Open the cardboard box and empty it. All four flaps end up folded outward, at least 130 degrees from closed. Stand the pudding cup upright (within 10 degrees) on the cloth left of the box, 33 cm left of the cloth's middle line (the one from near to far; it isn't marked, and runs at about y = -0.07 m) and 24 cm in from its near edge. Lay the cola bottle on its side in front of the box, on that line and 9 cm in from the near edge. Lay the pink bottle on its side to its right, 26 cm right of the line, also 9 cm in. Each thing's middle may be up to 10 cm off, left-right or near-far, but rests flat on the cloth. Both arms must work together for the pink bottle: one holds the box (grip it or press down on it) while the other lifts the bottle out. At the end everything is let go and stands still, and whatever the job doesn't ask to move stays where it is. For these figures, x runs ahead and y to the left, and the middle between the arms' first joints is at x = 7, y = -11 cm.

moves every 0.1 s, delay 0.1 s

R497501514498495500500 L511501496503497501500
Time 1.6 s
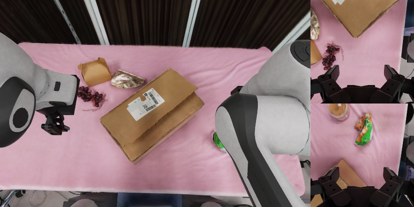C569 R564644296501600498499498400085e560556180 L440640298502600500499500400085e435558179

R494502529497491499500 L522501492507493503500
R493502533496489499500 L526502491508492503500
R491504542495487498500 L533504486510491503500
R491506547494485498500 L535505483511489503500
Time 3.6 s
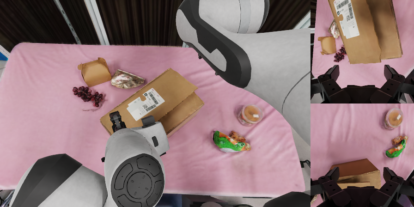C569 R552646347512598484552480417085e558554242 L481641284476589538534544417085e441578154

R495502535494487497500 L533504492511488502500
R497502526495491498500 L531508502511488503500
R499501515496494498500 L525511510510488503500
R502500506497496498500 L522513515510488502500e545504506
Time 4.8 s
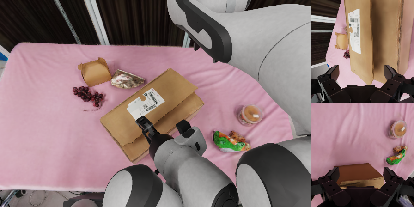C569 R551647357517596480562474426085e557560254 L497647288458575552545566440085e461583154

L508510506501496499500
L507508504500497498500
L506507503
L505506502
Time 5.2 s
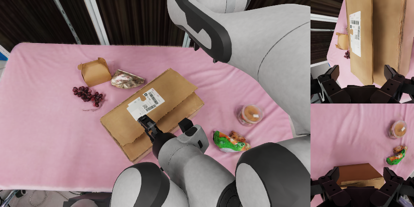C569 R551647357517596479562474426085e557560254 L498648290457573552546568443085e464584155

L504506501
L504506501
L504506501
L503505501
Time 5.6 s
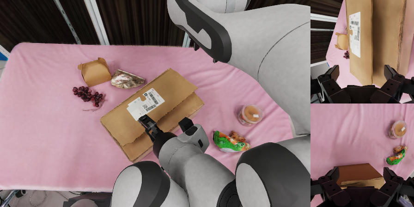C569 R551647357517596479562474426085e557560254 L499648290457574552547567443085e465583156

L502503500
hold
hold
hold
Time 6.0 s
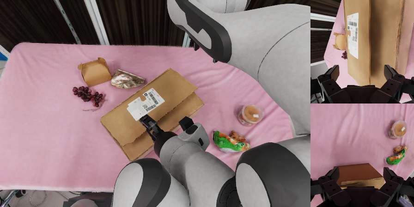C569 R551647357517596479562474426085e557560254 L499649290458575551548566442085e465582157

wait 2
L493507508
L486514516
L479521524
L474526528
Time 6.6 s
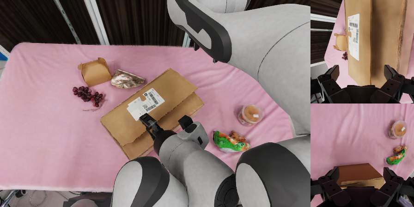C569 R551647357517596479562474426085e557560254 L498651294458574552548567444085e467582158

L474517527
L476507524
L480489521498502501500
L481475519498503502500
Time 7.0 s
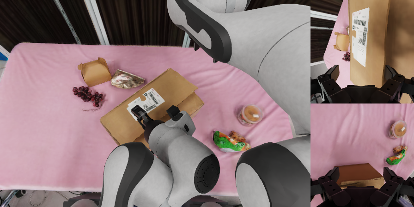C569 R551647357517596479562474426085e557560254 L491655301457575551550567445085e472580163

L480465521498503502500
L477459524498503502500
L478462522498503502500
L475466525496502501500
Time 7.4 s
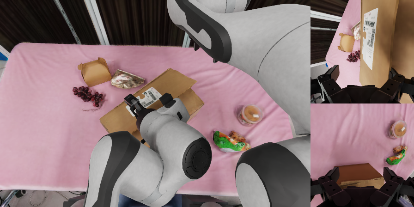C569 R551647357517596479562474426085e557560254 L486646308459576551551565444085e473578165

L472470527494502500500
L470473530492502499500
L476480524492502500500
L475486526490503498500
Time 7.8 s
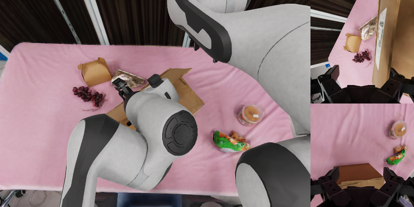C569 R551647357517596479562474426085e557560254 L480638314461578549553563443085e474575169

L474490529489503497500
L470491533488503496500
L475493528490503497500
L475499530489504496500
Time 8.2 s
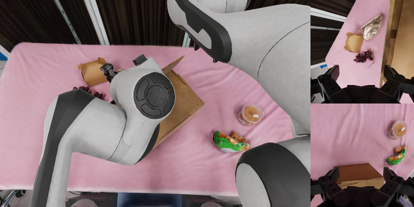C569 R551647358517596480562474426085e557560254 L472635324465584543557555439085e473567180

L475503531489504496500
L472505535489504495500
L476504529491504496500
L472509523490501494500
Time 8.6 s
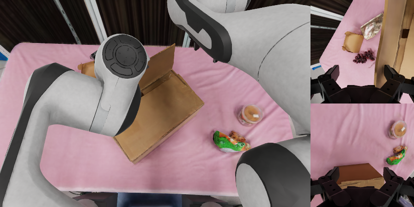C569 R551647358517596480562474426085e557560254 L465636331470588536560547435085e471561191

L467514516489499492500
L473512510491499494500
L475508491492496494500
L480504474493493495500
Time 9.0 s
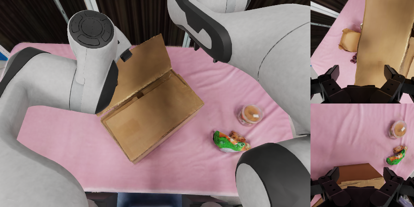C569 R551647357517596480562474426085e557560254 L456640336477593528567536435085e466556200

L481501459493491495500
L487499462495493497500
R491501495499500499500 L485499456496492497500
R482502490 L483499451496489496500
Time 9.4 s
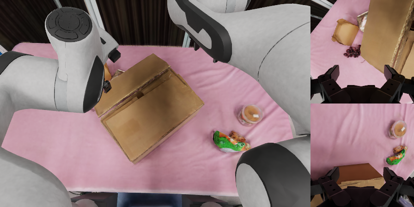C569 R551647357517596479562473426085e556560254 L452641328481596521575528440085e465556198

R473502487498500498500 L479499445496487495500
R475501489 L483499456497490497500
R470501486498500497500 L483499454498489497500
R467501483497500497500 L484500451497488496500
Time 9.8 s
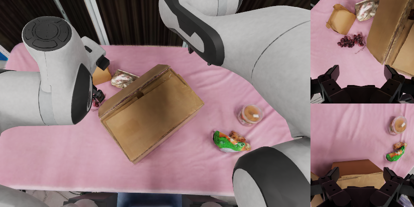C569 R545648354518596477562471427085e555560254 L448641319483597516582523448085e466559191

R462501480497501496500 L481501445497486494500
R471501485498501496500 L485500456498490496500
R470501485498501496500 L485500455498489495500
R469501484497501496500 L486501452497488495500
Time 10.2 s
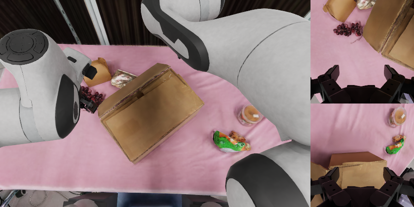C569 R535648349520594474561467428085e553559253 L443642308486598511589517458085e468563183

R465501482497501496500 L484501447496486493500
R472501487498501496500 L488501457498490495500
R469502488498501496500 L488501456498490495500
R467503487497501496500 L488502452498488494500
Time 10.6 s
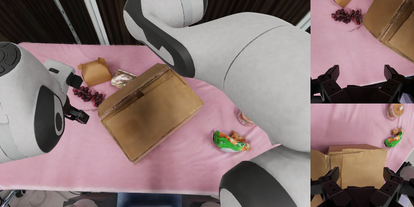C569 R525648343523593471560463429085e550559252 L437642296490599506595511470085e470568176

R462503485497501496500 L486502447497486493500
R469504491498501497500 L489502458498490494500
R465504491497501497500 L489502460499491495500
R463505490496501497500 L489503460498490495500
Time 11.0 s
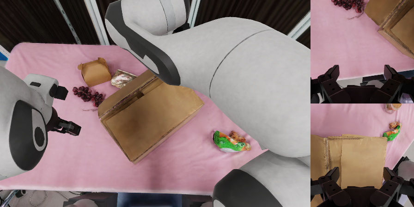C569 R516648336527591469559459431085e547560252 L434642286496600502598505482085e472574170

R458505489496501497500 L488503458498489495500
R456510487496501497500 L490502467499493496500
R458513486496502497500 L493502476499496498500
R464514487496502498500 L496501483
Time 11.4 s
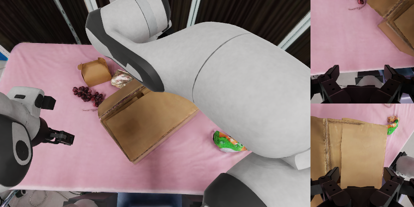C569 R506649330531589466558454433085e544561253 L431643278500600501600500491085e474578166

R470513490496502499500 L498501487
R477510495497502500500 L498501488
R481509497498503500500 L498501488e505509495
R483509497498503500500 L498501490e506509495
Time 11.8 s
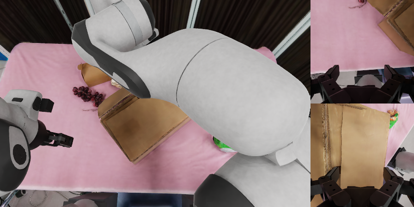C569 R501652326532587464557452434085e542562253 L431643277501600500600499492085e474579165

R484509497498502500500 L497501493
R485510496 L497500496
R485510496 L498500498
R486510496
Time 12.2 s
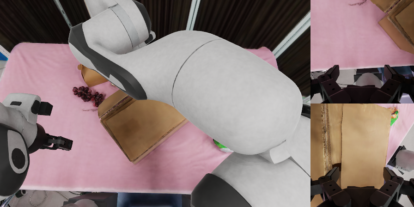C569 R498654324533587463557451434085e541562254 L431643275500600500600500493085e476581164

R487510495
R488510496499502500500
R489508498
R490507500
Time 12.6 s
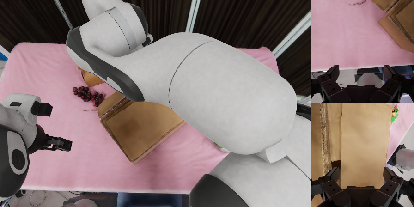C569 R497655323533586462556450434085e541563254 L431643275500600500600500491085e476582164

R491506501
R491506501
R492506501
R492506502
